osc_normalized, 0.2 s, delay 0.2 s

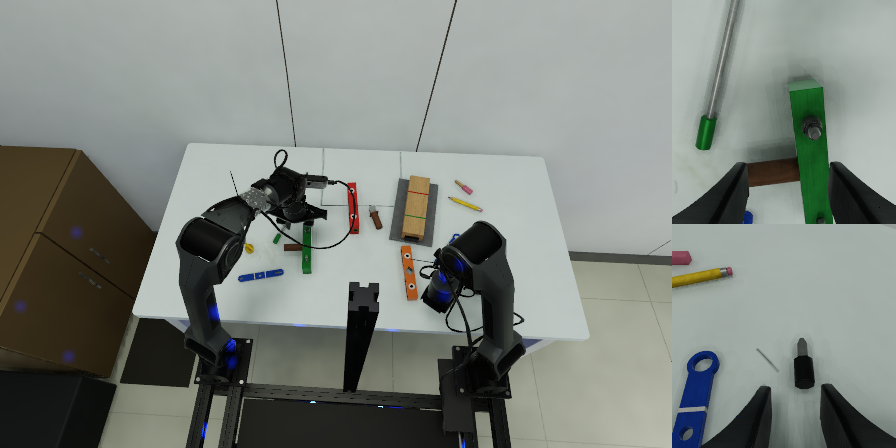R 278 -323 33, 66 -56 -50, -66 -75 -2, 28. L 339 152 93, 4 -1 -100, -7 -100 1, 45. Camera -179 21 1016, 49 3 -87, 4 -100 -1

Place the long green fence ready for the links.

[-0.002, -0.001, -0.003, 0.000, 0.000, 0.000, 0.43, -0.008, -0.034, -0.014, 0.001, 0.012, 0.065, 0.07]
